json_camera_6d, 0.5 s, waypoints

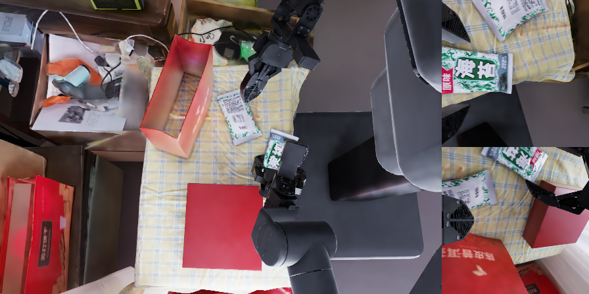R 57 -126 881, -43 70 56, -86 -15 -48, 0. L 150 42 930, 16 -34 93, 95 29 -6, 83. Camera 965, 0 -22 -97
{"right": {"position": [0.057, -0.126, 0.881], "rotation": [0.257, 0.695, -0.671, -0.865, -0.145, -0.481], "gripper": 0.000}, "left": {"position": [0.150, 0.042, 0.930], "rotation": [0.253, -0.892, -0.374, 0.954, 0.295, -0.057], "gripper": 0.083}}

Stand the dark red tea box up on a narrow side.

{"right": {"position": [0.057, -0.126, 0.881], "rotation": [0.257, 0.698, -0.669, -0.863, -0.145, -0.484], "gripper": 0.000}, "left": {"position": [0.141, 0.069, 0.878], "rotation": [0.256, -0.919, -0.301, 0.965, 0.258, 0.034], "gripper": 0.066}}
